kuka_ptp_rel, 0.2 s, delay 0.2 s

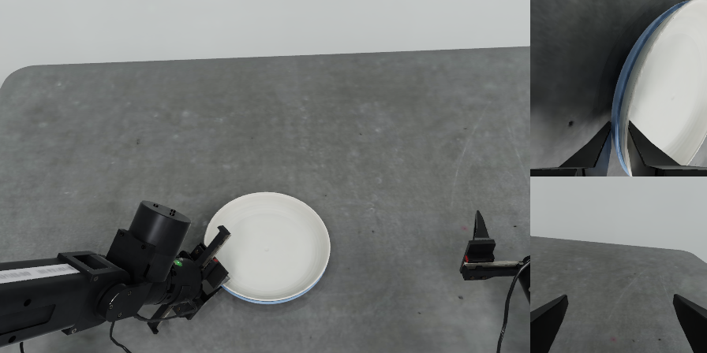R joints 0 1 1 -5 8 -6, 243 -328 157, 98 -15 -12, -14 -98 13, 90. L joints -36 87 35 -2 10 -74, 254 65 30, 33 -50 -80, 45 -66 60, 12. Camera -33 28 615, 63 -6 -77, -10 -100 0

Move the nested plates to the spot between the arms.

L: PTP_REL {A1 0.03, A2 -0.04, A3 -0.27, A4 0.68, A5 0.04, A6 0.15}
L: GRIP(0.0)
